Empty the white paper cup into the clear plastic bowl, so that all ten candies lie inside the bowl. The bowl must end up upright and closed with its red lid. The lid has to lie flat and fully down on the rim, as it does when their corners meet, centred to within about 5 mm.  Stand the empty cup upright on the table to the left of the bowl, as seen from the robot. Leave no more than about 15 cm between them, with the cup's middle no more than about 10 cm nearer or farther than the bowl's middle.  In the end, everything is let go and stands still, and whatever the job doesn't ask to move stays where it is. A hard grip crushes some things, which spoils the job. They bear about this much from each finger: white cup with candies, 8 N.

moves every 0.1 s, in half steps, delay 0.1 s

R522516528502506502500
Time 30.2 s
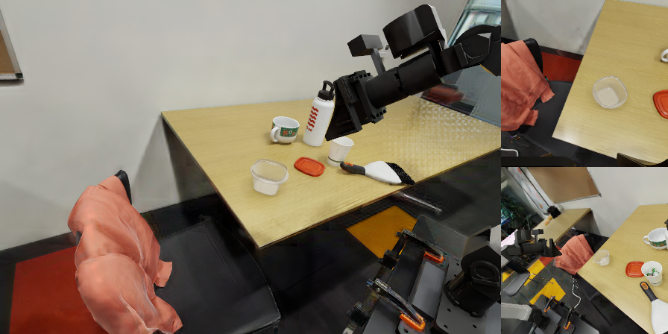C534 R551558380443568546565503576074

R545534553504514501500
R578566581506522501500
R600600590503524496500
R607614596501522494500
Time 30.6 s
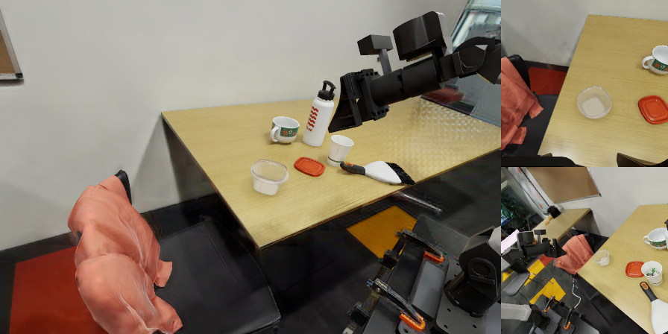C534 R560560395446560559575502566074

R604614594501520496500
R600618594500520496500
R600632592495520495500
R600638588491520495500
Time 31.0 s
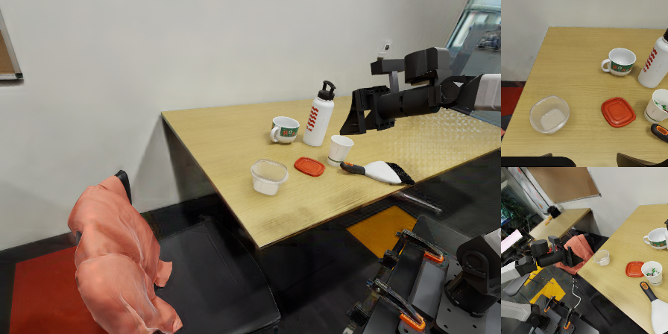C534 R578570416456551574585499552074

R595636585492518497500
R588632580492518499500
R584632576492518501500
R580634575492518501500
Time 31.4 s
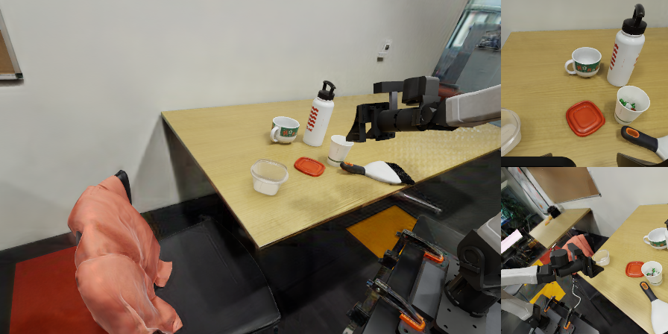C534 R594584435466546582592498540074

R580632575492520503500
R575618581495520505500
R572598590499520504500
R551580586499516506500
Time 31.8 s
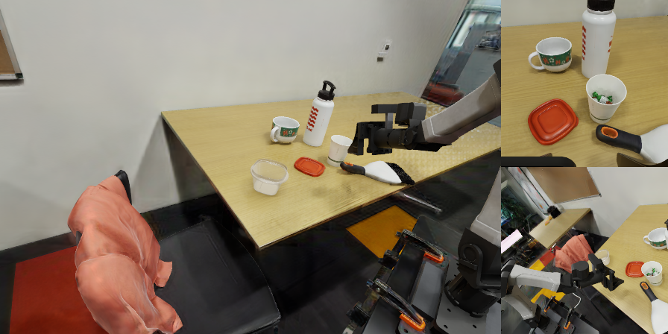C534 R607601450475545586596498529074

R536574576497512504500
R513564555495508505500
R499554542494504503500
R498542520494504503500
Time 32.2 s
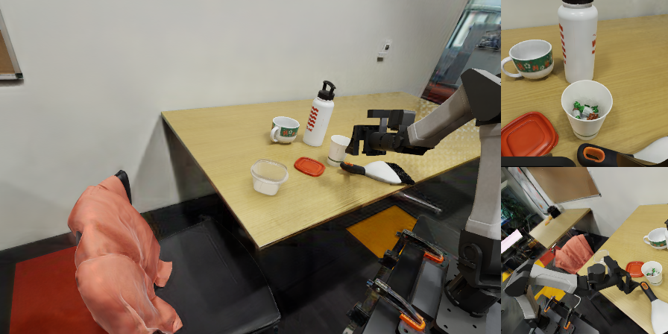C534 R610607462477543587597500526074

R499536506494502501500
R501536496492504501500
R503538496492504501500
R503538496492504501500
R503538496492504501500
